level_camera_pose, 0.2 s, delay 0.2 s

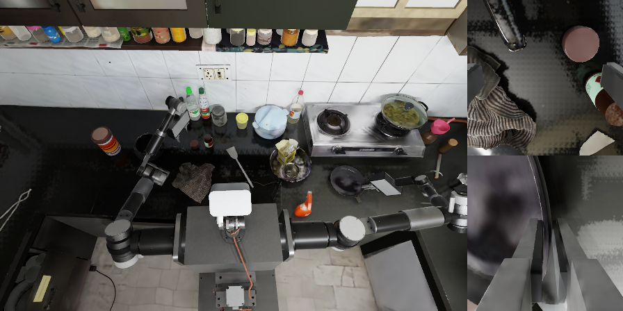R 727 1330 542, -47 86 22, 77 52 -37, 5. L -320 1174 806, 0 100 0, 48 0 88, 67. Camera 1358, -2 87 50, 100 2 0
R682833385453586522577552463005 L420793452500600500548500588067

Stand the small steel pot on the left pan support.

R681832386453585522577552464019 L420793452500600500547500588066
